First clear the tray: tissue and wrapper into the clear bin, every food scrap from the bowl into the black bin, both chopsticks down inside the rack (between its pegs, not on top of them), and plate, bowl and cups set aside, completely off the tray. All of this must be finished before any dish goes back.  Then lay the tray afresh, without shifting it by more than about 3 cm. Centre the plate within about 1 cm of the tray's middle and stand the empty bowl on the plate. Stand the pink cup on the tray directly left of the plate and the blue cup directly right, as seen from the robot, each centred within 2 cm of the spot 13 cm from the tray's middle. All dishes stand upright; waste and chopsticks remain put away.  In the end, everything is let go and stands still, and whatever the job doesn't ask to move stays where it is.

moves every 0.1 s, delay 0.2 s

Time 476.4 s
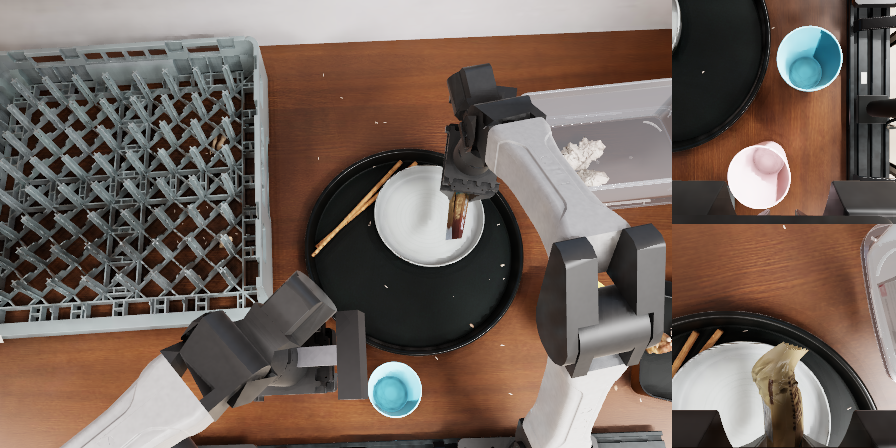C569 R538707336505597525599499485026 L473688268532594507504505400020

R500480500
R500481500
R500483499
R500484499
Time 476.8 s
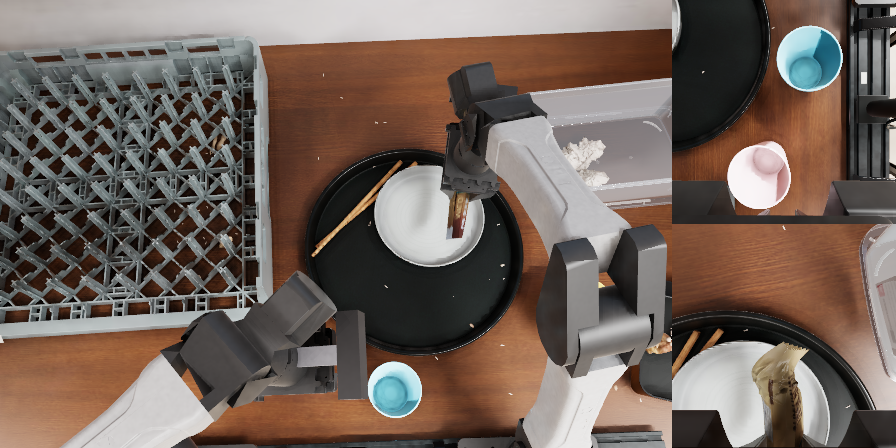C569 R538706336505597525599499485026 L473688268532594507504505400020

R500484499
R500484500
R500484500
R500484500
R500484500
R500484500
R500485501
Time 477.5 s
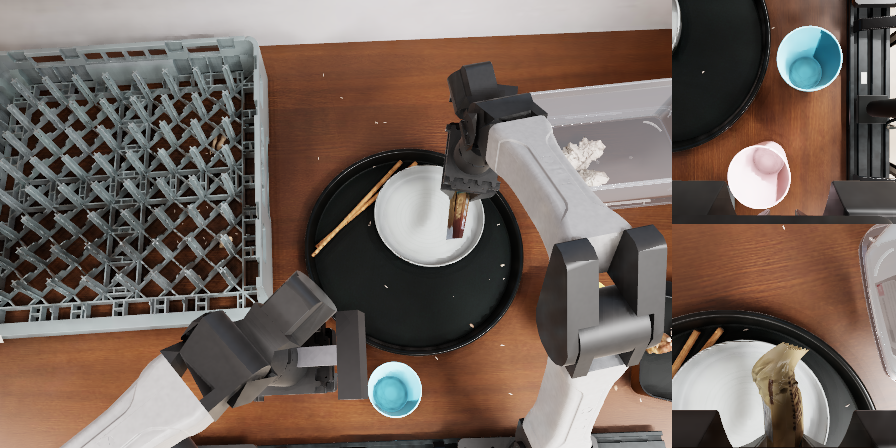C569 R538706336505597525599499485026 L473688268532594507504505400020

R500490501
R501497500
R501503498
R501504497
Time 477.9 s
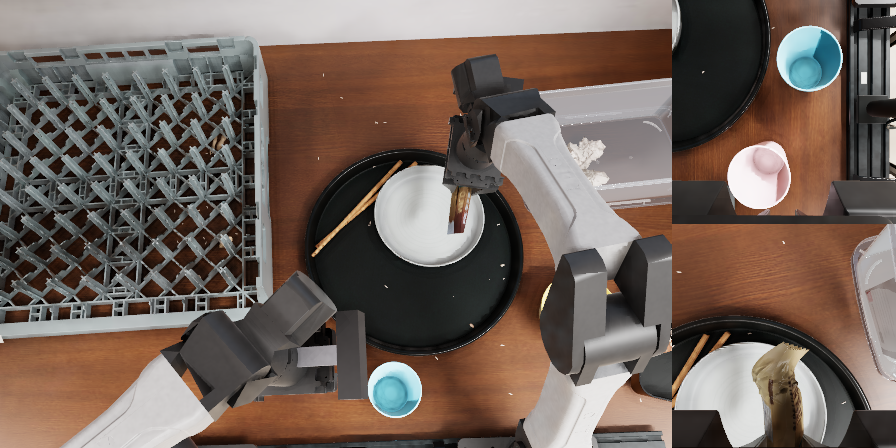C569 R537701337504596528599500484026 L473688268532594507504505400020

R501504498
R501504498
R501504498
R501504498
R512502497497506499490
R524500497495513500490
R533494503496517500490
R542489510499520500490
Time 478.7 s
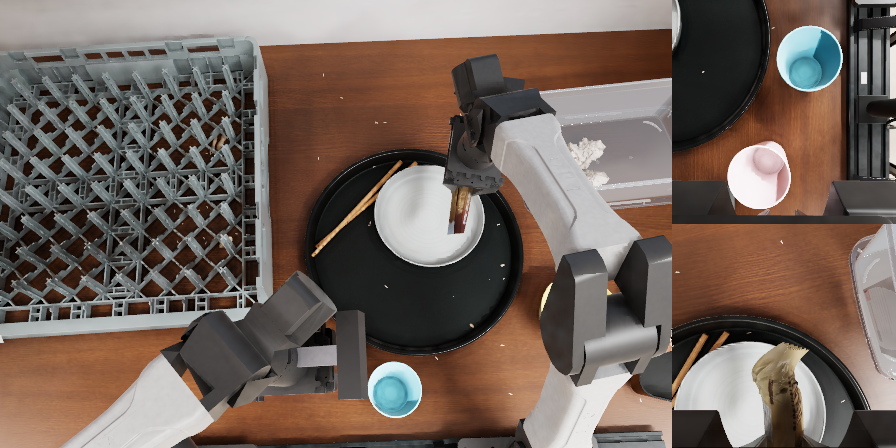C569 R538701336505596527598500482026 L473688268532594507504505400020

R539491512500518499490
R537495511499518499490
R535497510499518499490
R533500510498517500490
